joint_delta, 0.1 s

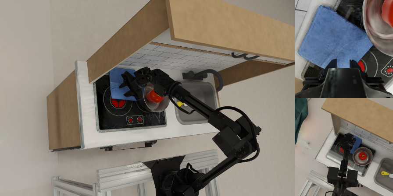R joints 19 27 17 0 45 79, 318 115 39, 1 -1 -100, -86 -51 -1, 22. Camera 146 500 700, 18 -57 -80, -11 -82 56

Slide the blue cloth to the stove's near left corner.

R500507504499488502499
